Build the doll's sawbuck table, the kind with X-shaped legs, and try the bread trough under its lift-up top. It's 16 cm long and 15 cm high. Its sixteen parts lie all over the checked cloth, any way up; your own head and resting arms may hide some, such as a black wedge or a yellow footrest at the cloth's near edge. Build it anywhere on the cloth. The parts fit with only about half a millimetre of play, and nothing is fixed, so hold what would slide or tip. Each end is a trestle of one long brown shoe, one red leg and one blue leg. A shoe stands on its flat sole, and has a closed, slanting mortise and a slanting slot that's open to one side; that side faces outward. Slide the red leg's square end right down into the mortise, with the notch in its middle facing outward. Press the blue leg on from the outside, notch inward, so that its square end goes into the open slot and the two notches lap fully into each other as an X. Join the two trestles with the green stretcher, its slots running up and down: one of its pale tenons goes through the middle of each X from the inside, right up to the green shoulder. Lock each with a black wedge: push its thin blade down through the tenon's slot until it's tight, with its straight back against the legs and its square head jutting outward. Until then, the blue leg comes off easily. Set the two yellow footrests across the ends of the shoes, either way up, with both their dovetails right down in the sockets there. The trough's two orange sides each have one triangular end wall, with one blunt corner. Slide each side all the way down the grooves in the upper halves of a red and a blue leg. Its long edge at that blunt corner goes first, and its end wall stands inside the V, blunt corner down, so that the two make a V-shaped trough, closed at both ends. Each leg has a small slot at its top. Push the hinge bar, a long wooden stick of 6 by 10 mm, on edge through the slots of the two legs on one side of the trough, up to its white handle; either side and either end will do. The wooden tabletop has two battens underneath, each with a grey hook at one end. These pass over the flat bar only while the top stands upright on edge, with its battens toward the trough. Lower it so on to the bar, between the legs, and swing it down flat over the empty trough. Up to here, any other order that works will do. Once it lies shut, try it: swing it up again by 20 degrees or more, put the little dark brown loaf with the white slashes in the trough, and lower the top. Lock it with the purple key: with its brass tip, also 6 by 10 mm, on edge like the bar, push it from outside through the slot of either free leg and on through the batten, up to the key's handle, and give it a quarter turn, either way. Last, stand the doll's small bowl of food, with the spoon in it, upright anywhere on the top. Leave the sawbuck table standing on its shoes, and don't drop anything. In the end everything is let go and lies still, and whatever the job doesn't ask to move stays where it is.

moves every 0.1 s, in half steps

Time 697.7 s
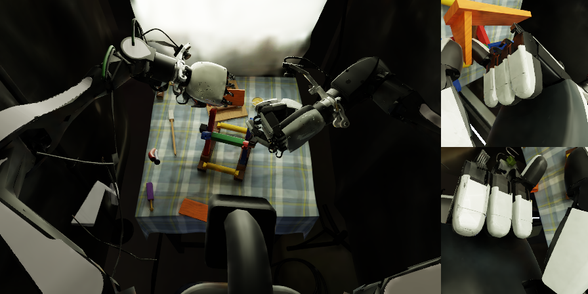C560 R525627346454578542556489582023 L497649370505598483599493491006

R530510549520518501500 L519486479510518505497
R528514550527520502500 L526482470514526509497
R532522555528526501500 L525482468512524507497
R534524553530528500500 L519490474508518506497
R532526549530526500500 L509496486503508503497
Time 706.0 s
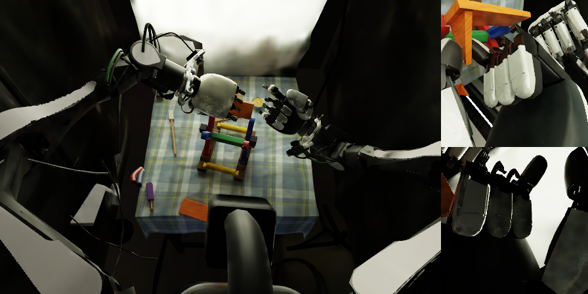C560 R538618357490405529577474442022 L501648363498599490597499476006

L497512491
L497508494
hold
hold
hold
L499506496
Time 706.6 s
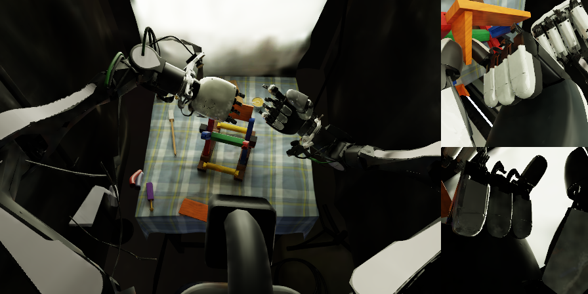C560 R538618357490405529577474442022 L501650362498600490597499476005

L497512491
L496516487
L496516487
L496516487
L496518487
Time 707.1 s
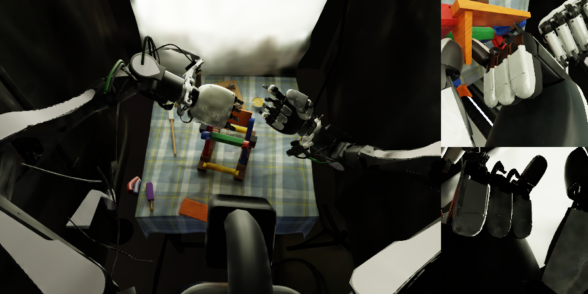C560 R538618357490405529577474442022 L501653360498600490597499476005

L498516489
L498514489
L497510491
L497510491
L497512491
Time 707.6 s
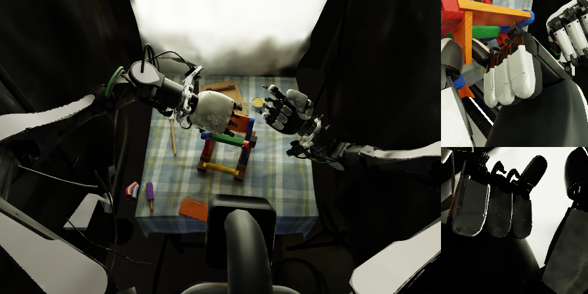C560 R538618357490405529577474442022 L500657358498600490597499476005

L497510491
L499506493
hold
hold
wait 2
L500500500500500500514
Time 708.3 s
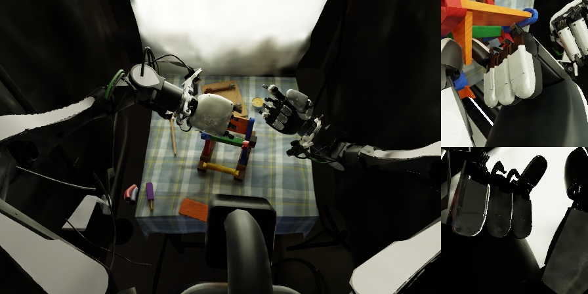C560 R538618357490405529577474442022 L500658357498600490597499476006

L500500500500500500514
L500500500500500500511
L500500500500500500507
L500500500500500500506
L500500500500502500505
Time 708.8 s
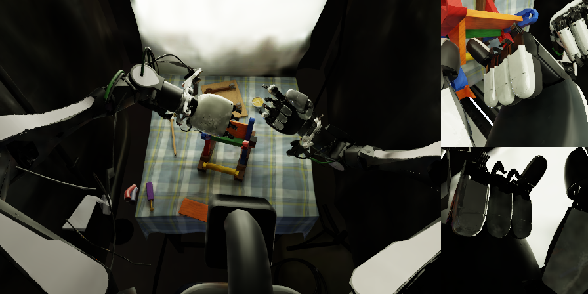C560 R538618357490405529577474442022 L500658357498600490597499476010

L500500500500500500505
L501500501500500500505
L501500501500500500505
L500500500500500500505
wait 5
L501476504
L503452506
L503434486506500497500
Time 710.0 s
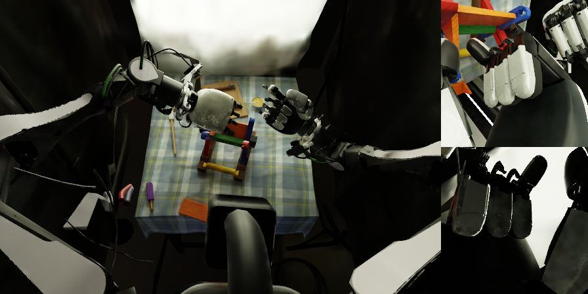C560 R538618357490405529577474442022 L500652357498599490597499477011

L503432465509502497500
L501468439509504497500
L501500431511504498500
L495522422510502499500
L497524423511500498500
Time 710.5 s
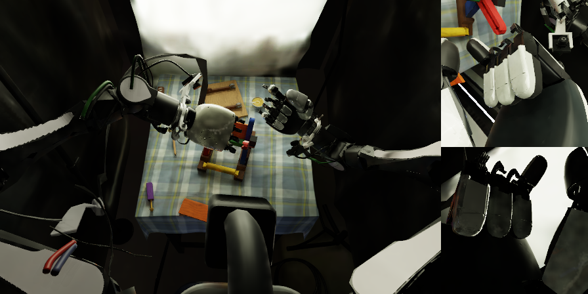C560 R538618357490405529577474442022 L501648342500600499597499474011

L498526425513500496500
L497528426513500496500
L497526432509500497500
L496524440506498497500
L498524445507498499500
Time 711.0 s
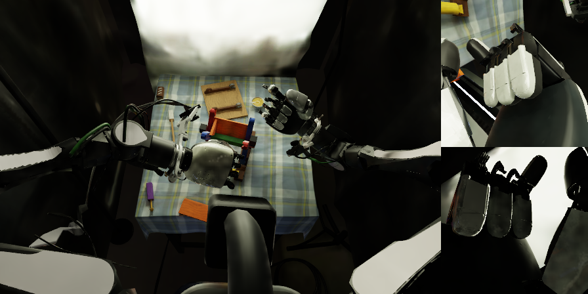C560 R538618357490405529577474442022 L501654327504599511596499472011

L496526443506498497500
L499522449504500499500
L496522455499496499500
L498518463501498499500
L497520459500498500500
